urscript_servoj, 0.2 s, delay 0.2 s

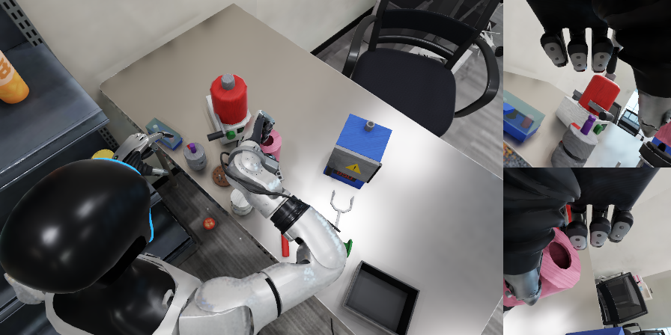R joints -67 -52 45 -20 -72 1 60, 366 -122 174, 28 -45 -85, -88 -48 -3, 64, tips 4 -65 140, 1 -151 136, 15 -88 86, 26 -92 78, 38 -100 70. L joints 0 32 4 -37 30 7 -7, 288 104 137, 32 -79 -52, 92 12 38, 69, tips -3 62 132, -4 155 130, 11 95 81, 26 99 78, 41 102 69. Camera 1 -184 781, 43 13 -89, 28 -96 0
servoj([-1.1615, -0.9149, 0.7798, -0.3520, -1.2503, 0.0149, 1.0406]) # right
rq_move(71) # right
set_thumb([0.004, -0.065, 0.140]) # right
set_index([0.001, -0.151, 0.136]) # right
set_middle([0.015, -0.088, 0.086]) # right
set_ring([0.026, -0.092, 0.078]) # right
set_little([0.038, -0.100, 0.070]) # right
servoj([0.0053, 0.5657, 0.0752, -0.6518, 0.5161, 0.1144, -0.1201]) # left
rq_move(63) # left
set_thumb([-0.003, 0.062, 0.132]) # left
set_index([-0.004, 0.155, 0.130]) # left
set_middle([0.011, 0.095, 0.081]) # left
set_ring([0.026, 0.099, 0.078]) # left
set_little([0.041, 0.102, 0.069]) # left

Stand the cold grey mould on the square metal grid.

servoj([-1.1254, -0.8979, 0.7975, -0.3422, -1.2948, 0.0349, 1.0146]) # right
rq_move(129) # right
set_thumb([0.003, -0.064, 0.140]) # right
rq_move(55) # left
set_thumb([-0.003, 0.063, 0.132]) # left
set_index([-0.003, 0.154, 0.130]) # left
